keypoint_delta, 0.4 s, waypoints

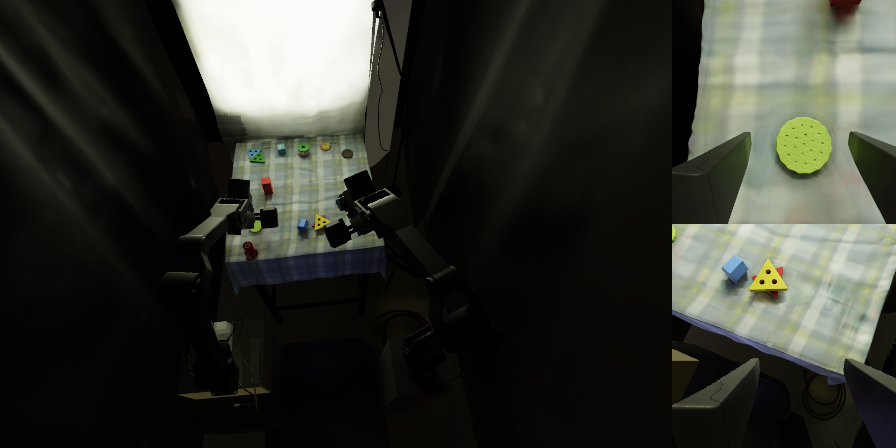R 27 766 481, -23 87 43, 89 0 46, 56. L -294 895 582, -5 87 49, 100 1 10, 65. Camera 933, -2 84 54, 100 3 0

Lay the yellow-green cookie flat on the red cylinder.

R500500500504500502496500498 L506522500504501500495500499
